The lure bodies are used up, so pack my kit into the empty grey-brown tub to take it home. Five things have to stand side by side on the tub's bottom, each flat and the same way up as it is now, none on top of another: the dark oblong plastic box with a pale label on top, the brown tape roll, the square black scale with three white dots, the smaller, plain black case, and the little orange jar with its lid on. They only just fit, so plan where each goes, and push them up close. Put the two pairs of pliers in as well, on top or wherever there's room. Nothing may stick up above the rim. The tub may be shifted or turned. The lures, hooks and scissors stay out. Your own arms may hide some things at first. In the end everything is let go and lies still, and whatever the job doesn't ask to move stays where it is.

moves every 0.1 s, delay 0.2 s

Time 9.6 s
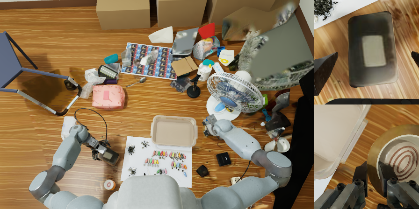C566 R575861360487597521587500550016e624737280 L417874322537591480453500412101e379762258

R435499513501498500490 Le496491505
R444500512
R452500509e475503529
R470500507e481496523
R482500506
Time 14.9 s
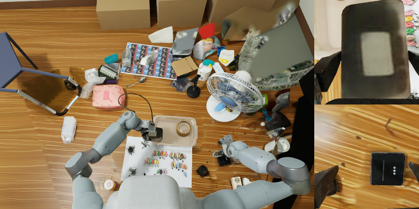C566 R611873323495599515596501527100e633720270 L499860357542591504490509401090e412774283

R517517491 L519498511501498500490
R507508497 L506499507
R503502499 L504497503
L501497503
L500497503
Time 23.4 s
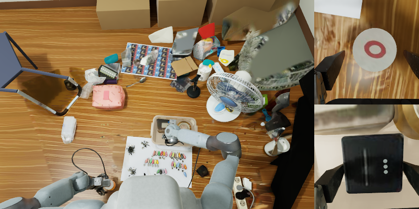C566 R526887353500599515600500494082e587756306 L424879274531595503509501400084e362735230

R501510500 L500506500
R501506500 L500504500
R501503500500500500514 L500502500500500500460
R500502500500500500508 L500502500500500500460
R499501500500499500506 L500501500500500500460
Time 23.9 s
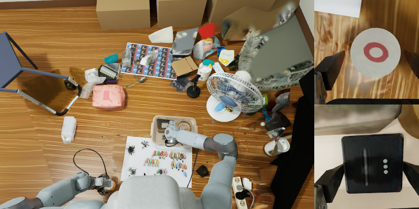C566 R526891354501599515600500493082e585759305 L424881274531595503509501400072e363738230

L500500500500500500460
L499500499500500500460
L499500499500500500460
R501493499 L500491500
R500486499 L500481500
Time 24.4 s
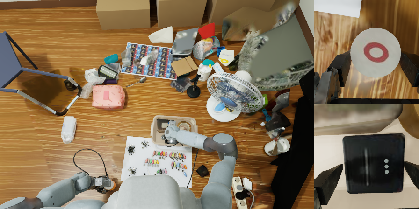C566 R526891354501599515600500494089e586758305 L424881274531595504509501400063e363736230

R500469499 L507460506
R498455499 L513444513
R499450498 L530445529
R501452494501498501500e527484492 L542454539
R515465480500491501500e536485482 L552467548
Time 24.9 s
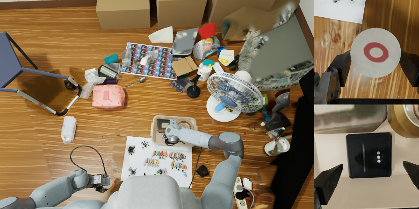C566 R527876352501599514600500494089e594752304 L427863277530595502510499400063e361731232

R526476467499486502500 L553478552
R536489458499484500500 L554488553
R537495456499482500500 L552493555
R537499453498482500500 L550497554
R540499454498483500500 L550498553e538546542
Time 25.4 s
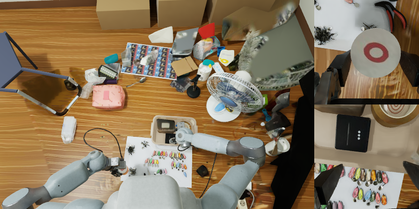C566 R541865338497599514598500518089e612742294 L453853301531595502509500400063e370750242

R539500454498483500500 L550499552e546550535
R540500454499483500500 L550499552
R538504454499483500500 L550500550e569554521
R539508454498484499500 L552500548499497498490
R537517457498485499500 L548500552
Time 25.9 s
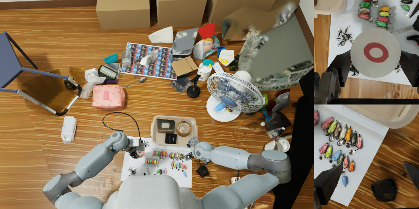C566 R563866317493599512587500549089e627732278 L479853327531595503507501400063e395775260

R535524460498486499500 L548499552
R529527467498490499500e502497496 L541500545
R524526475499493499500 L536501539
R515519486499495499500 L523502527
R509513490499497500500 L513501518
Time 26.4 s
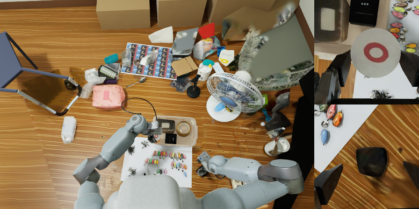C566 R578877300492599509574500568089e632728270 L502853350532595503509501400063e419782277

R503506496 L504501509e504494510
R503502497 L501499504e499495506
L498499502
hold
hold
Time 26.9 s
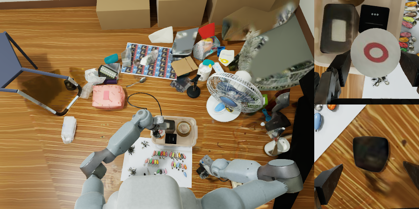C566 R580880298492599508572501570089e631729271 L506854354531595503509500400063e426780283

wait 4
R499504500 L499509500
R498508500500502500500 L499518500
R497514499 L499529497
R498517500 L500534497
R499517501500501499500 L500535497
R500515501 L500532497
